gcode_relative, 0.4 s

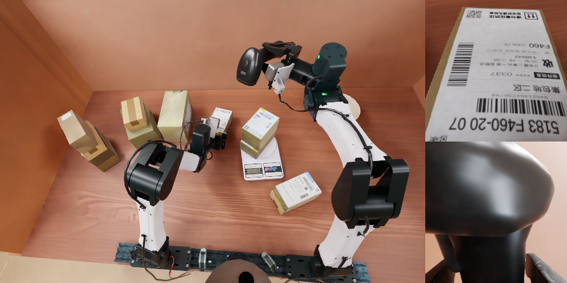R 533 -65 391, 54 84 7, 20 -21 96, 55. L 494 101 33, 83 -23 -50, -27 -96 -1, 84. Camera -3 3 822, 49 12 -86, 7 -99 -9

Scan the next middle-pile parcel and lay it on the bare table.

T1 G91 G1 X0.0 Y0.0 Z0.0 A0.0 B0.0 C0.0 S15.3
T2 G91 G1 X-0.6 Y-0.1 Z-0.3 A0.0 B0.0 C0.0 S91.6
